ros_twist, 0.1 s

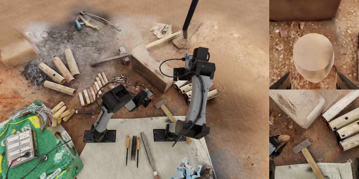R 268 -279 403, 45 -2 -89, -4 -100 0, 98. L 295 -112 57, 54 -56 -63, -73 -68 -2, 53. Camera -158 -1 1064, 46 0 -89, -2 -100 0

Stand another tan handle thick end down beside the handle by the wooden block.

right_twist: {linear: {x: 0.000, y: 0.000, z: 0.000}, angular: {x: 0.00, y: 0.00, z: 0.00}}
right_gripper: {position: 0.098}
left_twist: {linear: {x: -0.055, y: 0.059, z: 0.152}, angular: {x: -0.04, y: -0.02, z: 0.05}}
left_gripper: {position: 0.053}
